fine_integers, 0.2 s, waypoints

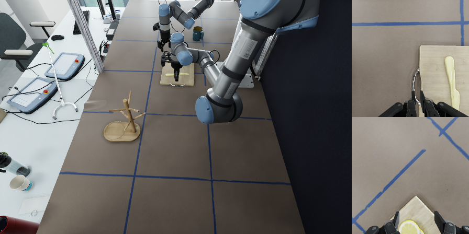R 504 -186 75, 0 0 -100, -71 -70 0, 75. L 409 144 75, 1 0 -100, -2 -100 0, 14. Camera 379 1117 999, 2 -58 -82, -100 -4 0
50354,-18589,7471,28974,-12142,-48,7476,40911,14371,7504,31405,-270,106,1448

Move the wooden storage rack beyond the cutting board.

50446,-18531,7877,29010,-12137,-52,7503,41032,14475,7522,31436,-237,107,1464
